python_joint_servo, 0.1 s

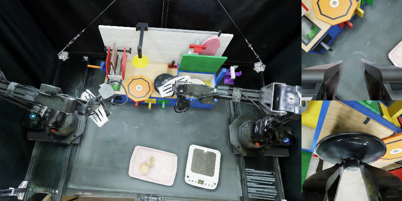R joints -14 7 13 -35 47 -113, 203 -30 175, 52 32 -80, -50 87 2, 25. L joints -12 -33 37 21 70 -55, 22 220 227, 28 -34 -90, -78 -63 -1, 25. Camera -230 26 990, 38 1 -93, 6 -100 1
right.servo_j([-0.245, 0.115, 0.231, -0.607, 0.814, -1.980])
right.gripper.move(0.025)
left.servo_j([-0.202, -0.574, 0.639, 0.370, 1.228, -0.962])
left.gripper.move(0.025)

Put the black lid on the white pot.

right.servo_j([-0.282, -0.082, 0.479, -0.672, 0.844, -1.844])
right.gripper.move(0.000)
left.gripper.move(0.026)
